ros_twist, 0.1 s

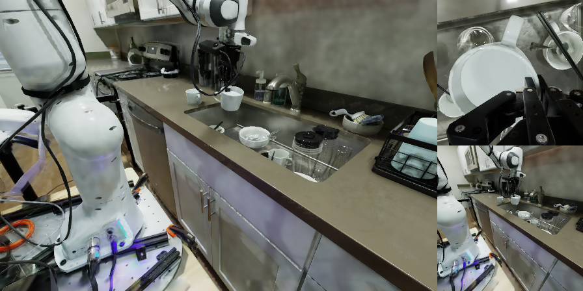R 514 110 141, 0 11 -99, 18 98 10, 7. Camera -13 -495 337, 54 68 -49, 78 -63 -1

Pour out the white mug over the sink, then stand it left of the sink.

twist: {linear: {x: -0.041, y: 0.143, z: -0.009}, angular: {x: -0.30, y: 0.07, z: 0.07}}
gripper: {position: 0.000}
